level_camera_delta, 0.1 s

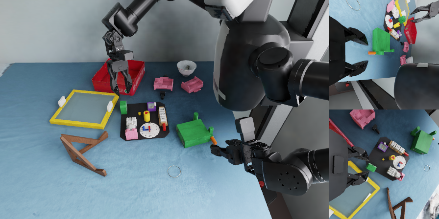R -200 618 775, 9 96 -27, -79 -10 -61, 43. L 224 673 512, -24 62 75, 95 0 31, 59. Camera 724, 0 68 73, 100 0 0

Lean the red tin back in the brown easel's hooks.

R486498527507485506487 L500500500500500500501
